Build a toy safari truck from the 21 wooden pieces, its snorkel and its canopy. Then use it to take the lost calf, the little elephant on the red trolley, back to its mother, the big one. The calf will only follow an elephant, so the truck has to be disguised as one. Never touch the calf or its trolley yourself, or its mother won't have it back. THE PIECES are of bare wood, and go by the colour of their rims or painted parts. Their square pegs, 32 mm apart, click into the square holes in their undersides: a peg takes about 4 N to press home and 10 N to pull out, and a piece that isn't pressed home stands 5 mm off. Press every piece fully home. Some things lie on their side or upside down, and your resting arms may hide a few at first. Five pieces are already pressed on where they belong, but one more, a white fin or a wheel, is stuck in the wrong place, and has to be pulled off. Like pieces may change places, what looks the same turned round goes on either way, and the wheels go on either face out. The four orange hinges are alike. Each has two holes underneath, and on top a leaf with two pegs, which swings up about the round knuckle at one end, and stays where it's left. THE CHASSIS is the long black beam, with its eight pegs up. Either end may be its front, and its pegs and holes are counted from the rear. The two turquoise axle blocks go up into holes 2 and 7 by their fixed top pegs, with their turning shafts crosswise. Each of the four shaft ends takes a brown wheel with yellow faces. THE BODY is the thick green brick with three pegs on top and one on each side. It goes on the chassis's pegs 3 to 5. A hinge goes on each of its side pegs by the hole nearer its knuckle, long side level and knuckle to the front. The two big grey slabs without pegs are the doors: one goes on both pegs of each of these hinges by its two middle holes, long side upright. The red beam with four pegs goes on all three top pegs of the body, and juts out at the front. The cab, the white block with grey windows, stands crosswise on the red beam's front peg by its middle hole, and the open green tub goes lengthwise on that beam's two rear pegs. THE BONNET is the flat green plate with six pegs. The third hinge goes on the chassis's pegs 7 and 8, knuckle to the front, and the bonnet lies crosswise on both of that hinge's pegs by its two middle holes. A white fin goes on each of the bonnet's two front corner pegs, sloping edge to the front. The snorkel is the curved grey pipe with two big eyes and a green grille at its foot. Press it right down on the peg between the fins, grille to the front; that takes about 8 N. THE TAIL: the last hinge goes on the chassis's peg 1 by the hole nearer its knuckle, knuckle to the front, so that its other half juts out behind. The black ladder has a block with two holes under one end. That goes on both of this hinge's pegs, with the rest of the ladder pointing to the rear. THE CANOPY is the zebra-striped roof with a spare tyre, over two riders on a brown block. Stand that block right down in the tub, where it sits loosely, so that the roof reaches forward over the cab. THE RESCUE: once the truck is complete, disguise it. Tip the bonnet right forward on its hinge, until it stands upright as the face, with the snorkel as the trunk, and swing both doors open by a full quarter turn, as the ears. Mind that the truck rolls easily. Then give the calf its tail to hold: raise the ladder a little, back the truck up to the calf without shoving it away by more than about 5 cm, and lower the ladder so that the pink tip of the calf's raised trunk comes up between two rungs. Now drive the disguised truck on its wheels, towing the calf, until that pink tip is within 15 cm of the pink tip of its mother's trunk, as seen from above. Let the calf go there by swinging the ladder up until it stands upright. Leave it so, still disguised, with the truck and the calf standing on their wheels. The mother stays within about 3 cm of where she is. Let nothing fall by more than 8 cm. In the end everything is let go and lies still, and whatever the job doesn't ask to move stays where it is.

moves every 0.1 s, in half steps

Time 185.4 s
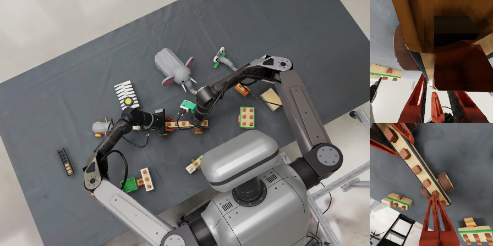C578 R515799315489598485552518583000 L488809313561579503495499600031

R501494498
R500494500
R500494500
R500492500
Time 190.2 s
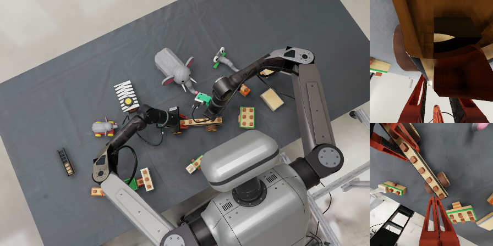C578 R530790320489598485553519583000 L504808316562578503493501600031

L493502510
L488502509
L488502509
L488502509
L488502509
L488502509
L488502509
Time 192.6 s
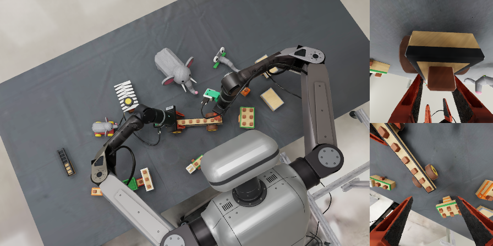C578 R540791325493599486552515584083 L500808317562578505490501600044

R526502511499502497500 L491472500
R530502516500504496500 L488470501502504501500
R532502517500504496500 L487470500
R533504515500504496500 L489470499
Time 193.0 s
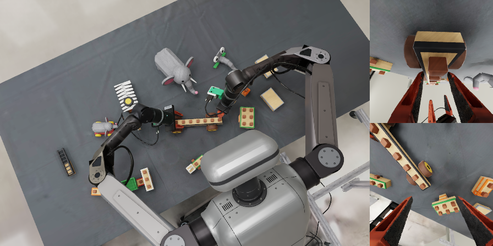C578 R545791328495599487553514584083 L499806317562578505491501600044

R534504514500504496500 L489470499
R534504514 L489470499
R525504509 L491474500
R525504509500504496500 L496474500502504501500
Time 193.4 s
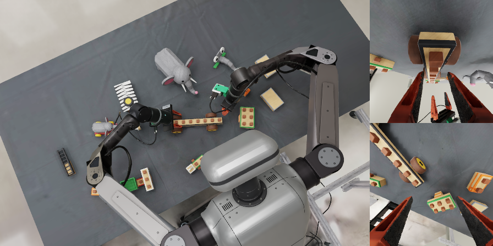C578 R549791330496599487554513583083 L497803317562579505491500600044

R527506510498504495500 L500472500504504502500
R532506513498506495500 L500470500504504502500
R535506514500506496500 L499470502504504502500
R535506514500506496500 L499472502
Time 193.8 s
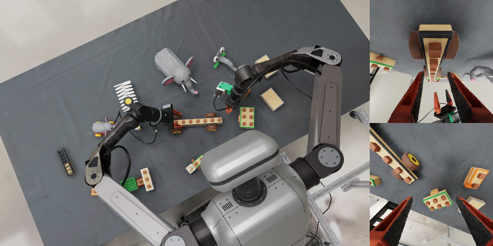C578 R554791332497599487556512582083 L497801317561579506493499600044

R534506514498506495500 L500470500504504502500
R534506514499504493500 L500472500504506502500
R528504511500504496500 L499474502
R527504510500504496500 L498480499
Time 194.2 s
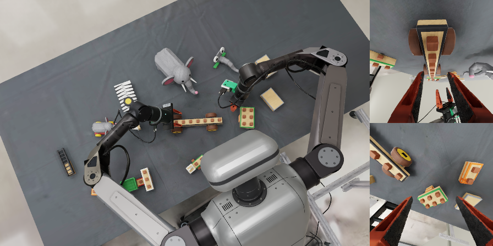C578 R559792335500599487559510580083 L497798317561579506494497600044

R529506513498506495500 L500484500
R531508514498506495500 L501486498
R534508514498506495500 L500486500
R535506514498508495500 L500486500
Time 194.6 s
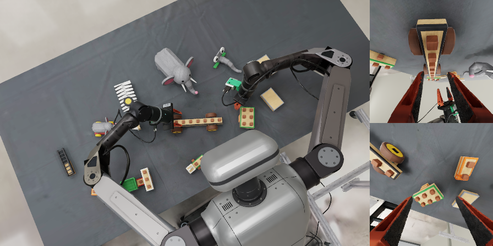C578 R564793337501599487561510579083 L497798317561579506494496600044

R535506514498508495500 L498486499
R534506516498508495500 L498486499
R527506512500506496500 L500486500
R527506512500506496500 L500486500
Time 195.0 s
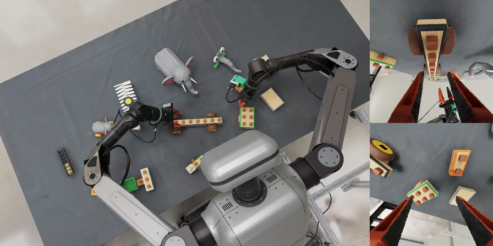C578 R569793339503599486564509577083 L497798317561579506495496600044

R530508512498506495500 L500484500
R534508514498508495500 L498486499
R535508514499508493500 L498486499
R535508514499508493500 L500486500
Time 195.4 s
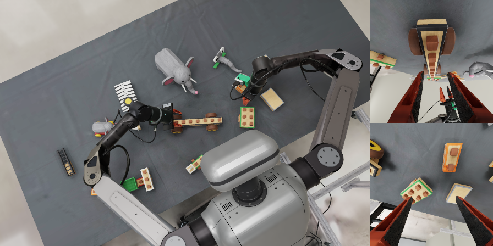C578 R574794341505599486566507575083 L497798317561579506495496600044

R534508514498508495500 L500486500
R534508514497508494500 L500486500
R528506511498506495500 L500486500
R528508511498506495500 L498486499
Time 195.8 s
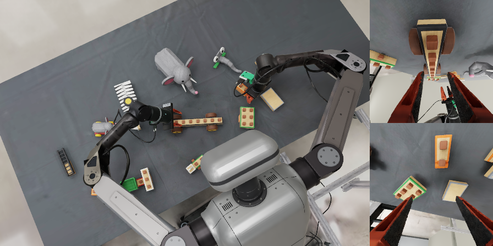C578 R579795343507599485569506572083 L497797317561579506495496600044

R530508512498506495500 L500488500
R534510514497508494500 L501494498
R535510512497510494500 L501494498
R535510512497510494500 L502494496
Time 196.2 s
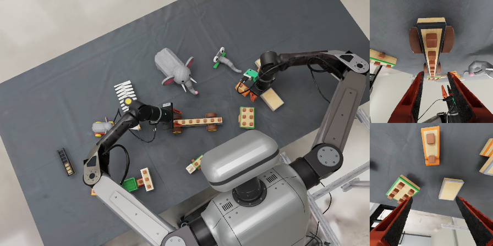C578 R583796346509598484572505569083 L497797317561579506495497600044

R535510512497508494500 L501496498
R531508510497506494500
R529510509497506494500
R531512510497508494500
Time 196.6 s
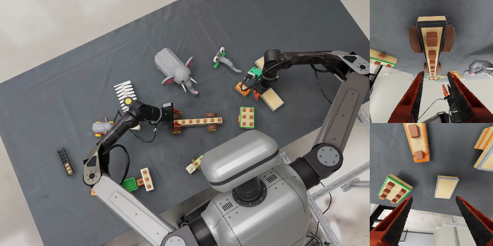C578 R589798348511598482575504566083 L497797317561579506495496600044

R534514509496508491500
R532512508496508491500
R528512506497506494500
R527510505496506495500
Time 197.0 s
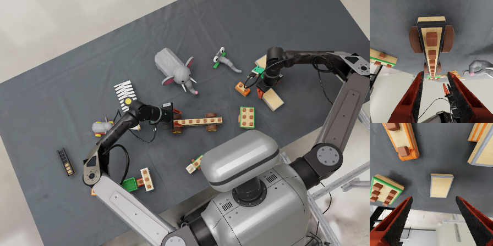C578 R593800350514597480577502564083 L497796317561579506496496600044

R525512504496506495500
R521514502495504493500
R518516501495502493500
R514514499494502494500
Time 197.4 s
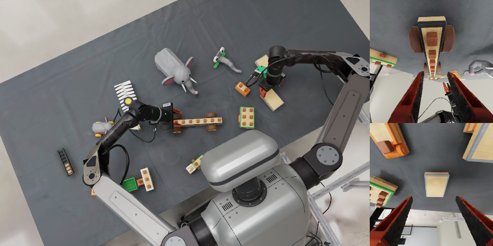C578 R597802351517596477579501562083 L497796317561579506496496600044

R513512498496502495500
R512512499496502495500
R510512498
R509510500497502496500
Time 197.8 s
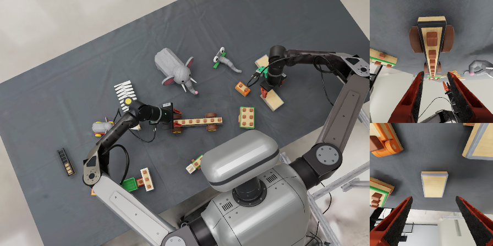C578 R600804351518595475580501561083 L497796317561579506496496600044

R507508499
R505508498
R504508497
R504510497
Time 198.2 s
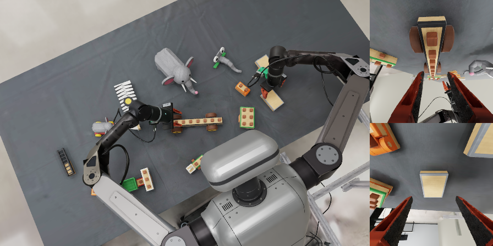C578 R600805350519595474580501560083 L497796317561579506496496600044

R504510497496500498500
R504508497
R501508498
R501508498
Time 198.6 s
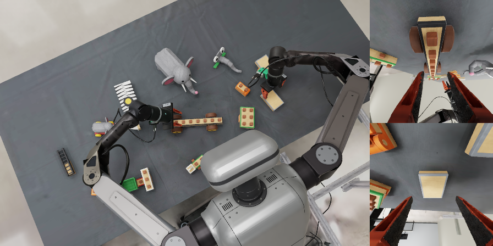C578 R601806350519594473580501560083 L497796317561579506496496600044

R501508498
R501508498
R501508498
R501508498
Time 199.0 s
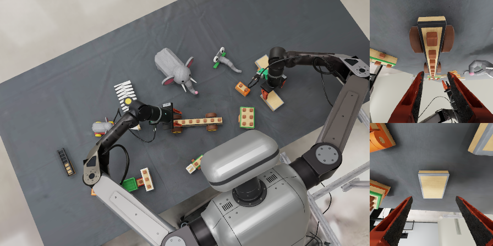C578 R601806350519594473580501560083 L497796317561579506496496600044

R501508498
R501508498
R501510498
R500508500
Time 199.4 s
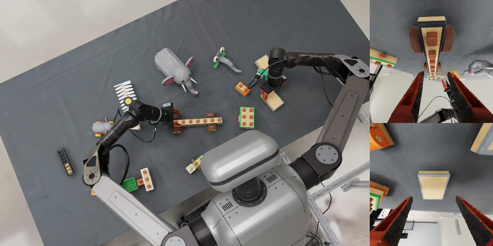C578 R601807349519594473580501560083 L497796317561579506496496600044

R500504500
hold
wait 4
R502514496
R506524494
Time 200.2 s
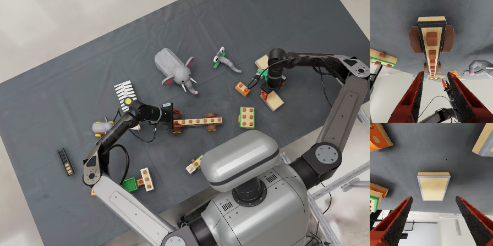C578 R601809349519594473580501560083 L497796317561579506496496600044

R507530488501502498500
R505522491
R505522491
R505524491
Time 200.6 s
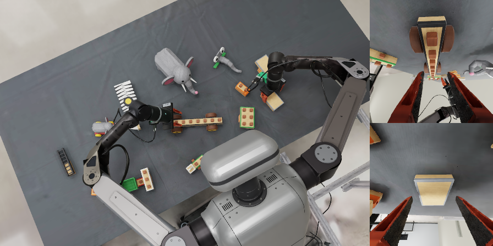C578 R602813348520594473580500560083 L497796317561579506496496600044

R507530488
R505520491
R505520491
R504522493
